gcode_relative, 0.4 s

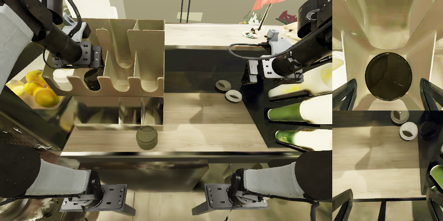R 276 -299 303, 47 -1 -88, -1 -100 0, 98. L 337 263 314, 60 0 -80, 0 -100 0, 85. Camera -79 13 568, 65 -2 -76, -1 -100 2

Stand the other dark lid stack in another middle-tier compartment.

T2 G91 G1 X-62.3 Y-27.7 Z-12.8 A0.5 B1.2 C-4.1 S85.8
